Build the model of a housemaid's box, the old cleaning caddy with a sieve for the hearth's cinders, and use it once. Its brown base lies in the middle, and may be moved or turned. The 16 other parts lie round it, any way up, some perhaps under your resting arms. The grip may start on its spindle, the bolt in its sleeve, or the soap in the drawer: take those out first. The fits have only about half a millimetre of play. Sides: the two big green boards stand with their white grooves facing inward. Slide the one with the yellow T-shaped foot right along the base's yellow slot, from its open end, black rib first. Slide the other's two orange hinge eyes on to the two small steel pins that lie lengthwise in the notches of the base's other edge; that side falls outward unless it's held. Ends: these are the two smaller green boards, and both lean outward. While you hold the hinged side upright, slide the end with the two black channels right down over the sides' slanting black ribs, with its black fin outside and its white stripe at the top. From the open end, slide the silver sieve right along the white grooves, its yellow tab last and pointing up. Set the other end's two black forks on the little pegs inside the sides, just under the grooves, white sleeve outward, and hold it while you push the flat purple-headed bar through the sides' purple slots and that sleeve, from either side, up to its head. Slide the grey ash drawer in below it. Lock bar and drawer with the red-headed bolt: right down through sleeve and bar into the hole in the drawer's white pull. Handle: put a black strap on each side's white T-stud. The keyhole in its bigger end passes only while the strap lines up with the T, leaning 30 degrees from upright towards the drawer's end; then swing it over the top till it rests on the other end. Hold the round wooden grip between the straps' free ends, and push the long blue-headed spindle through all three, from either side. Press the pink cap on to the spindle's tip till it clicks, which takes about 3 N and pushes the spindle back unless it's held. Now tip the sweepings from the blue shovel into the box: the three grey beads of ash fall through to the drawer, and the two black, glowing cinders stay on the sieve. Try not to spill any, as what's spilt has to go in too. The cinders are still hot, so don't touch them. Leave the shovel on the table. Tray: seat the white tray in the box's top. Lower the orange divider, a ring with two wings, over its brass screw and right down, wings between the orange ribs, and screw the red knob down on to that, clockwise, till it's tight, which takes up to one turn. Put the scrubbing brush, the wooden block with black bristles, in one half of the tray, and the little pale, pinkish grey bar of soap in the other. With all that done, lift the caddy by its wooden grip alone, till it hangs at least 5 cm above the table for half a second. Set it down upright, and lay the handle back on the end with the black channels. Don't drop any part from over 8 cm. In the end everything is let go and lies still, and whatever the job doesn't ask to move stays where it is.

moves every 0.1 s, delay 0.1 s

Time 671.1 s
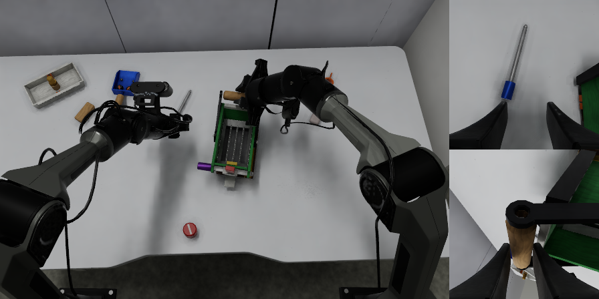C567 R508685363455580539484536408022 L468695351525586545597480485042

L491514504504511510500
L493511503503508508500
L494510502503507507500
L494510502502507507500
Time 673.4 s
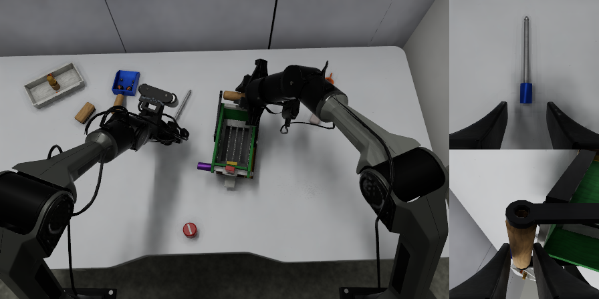C567 R508685363455580539484536408022 L463703352518587546593500463042

L504518511
L504513512
L504510511
L503508510
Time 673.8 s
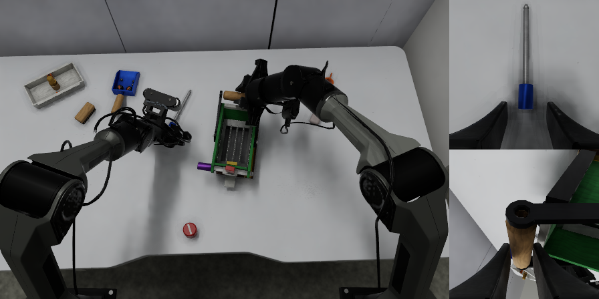C567 R508685363455580539484536408022 L464709354518588545593500463042

L503507509
L503505508
L503505508
L503506508
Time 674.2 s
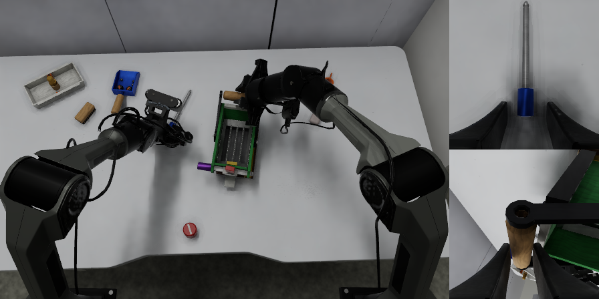C567 R508685363455580539484536408022 L464712355518587545593500463042

L503505507
L502503506
L501502504
L501502503
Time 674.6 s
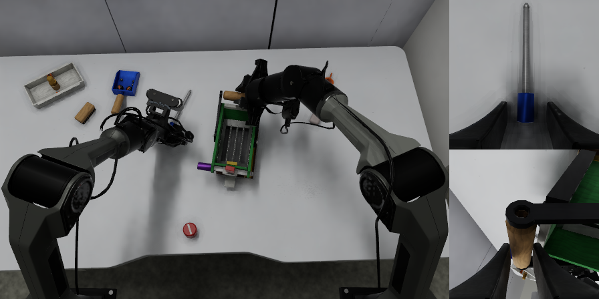C567 R508685363455580539484536408022 L465713356518587546593500463042

L501502503
L501502503
L501502503
L501502503
L501502503
L501502502
L500502501
hold
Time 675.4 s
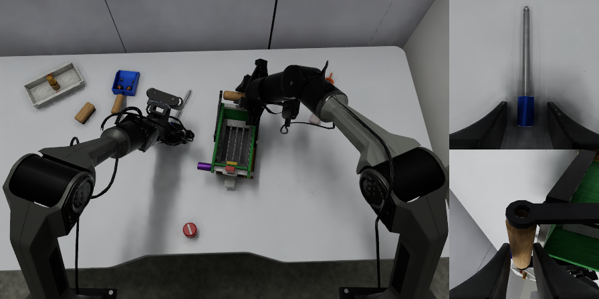C567 R508685363455580539484536408022 L465713357518586547593500463042

hold
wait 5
L500501500499500500460
L500502499499500500460
L499502499499500500473
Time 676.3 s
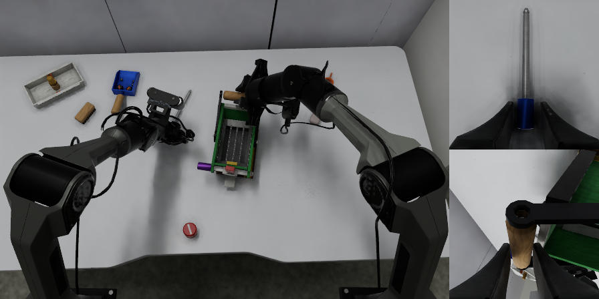C567 R508685363455580539484536408022 L465713358519586547593500463017

L499501498499499500485
L499502498499499500485
L499501498499499500485
L499502498
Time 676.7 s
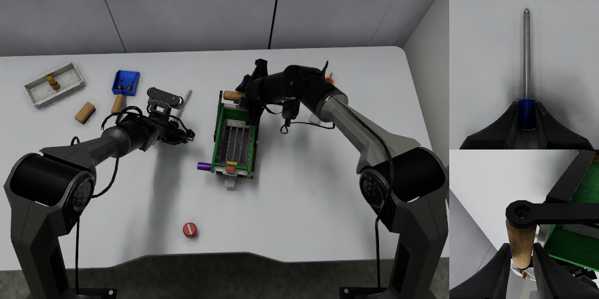C567 R508685363455580539484536408022 L465713358519586547593500463017

L499502498
L499501498
L499501498
L499502498
L499502498
L499501498
L499501498
L499501498
L499502498
L499502498
L499501498
L499501498
L498489498
L498476499
L494469507504504503490
L491463518510507505490
L490464527516511507490
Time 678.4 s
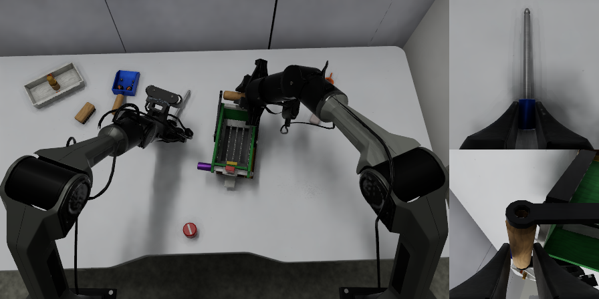C567 R508685363455580539484536408022 L464710357517587546592502461016

L489468531518513508490
L491470531519515508490
L493470530520515508490
L495470528520516508490
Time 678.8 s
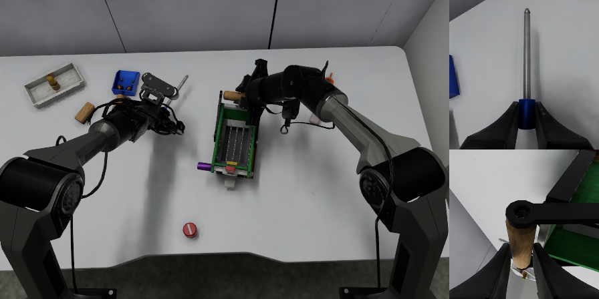C567 R508685363455580539484536408022 L460704365517581556585516451016

L496470527519516508490
L498471524518516508490
L499471522517516508490
L501473520517517508490
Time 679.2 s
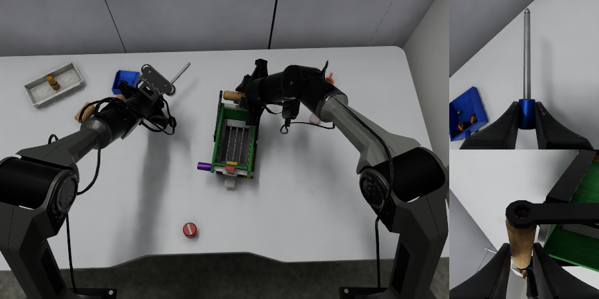C567 R508685363455580539484536408022 L457698373520572566574533441016

L502474518517518508490
L503475515516518508490
L504476513515519508490
L504477510514519508490
